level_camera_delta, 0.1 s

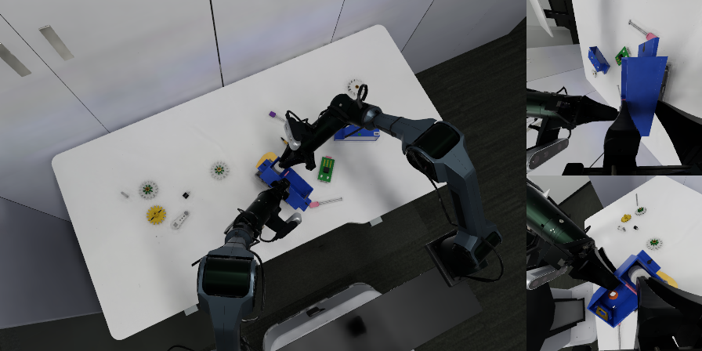R 84 1057 329, -63 66 -41, -22 35 91, 13. L 72 1076 261, 44 63 64, -52 76 -39, 46. Camera 1229, 2 96 27, 100 -2 0

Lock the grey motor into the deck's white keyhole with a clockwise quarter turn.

R499505500502500500487 L500500500500500500485
